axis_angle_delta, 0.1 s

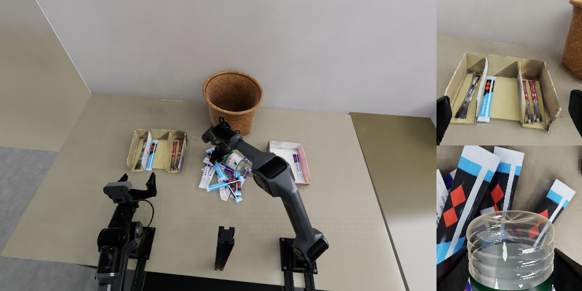R 385 -3 54, 15 -9 -98, 78 -60 17, 65. L 179 295 190, 98 2 -22, 6 -98 20, 100. Camera -153 4 926, 56 2 -83, 8 -100 3

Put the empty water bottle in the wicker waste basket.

right position: 0.0 0.1 0.8; rotation: 0.44 -0.90 0.01 1.1; gripper: 5.0
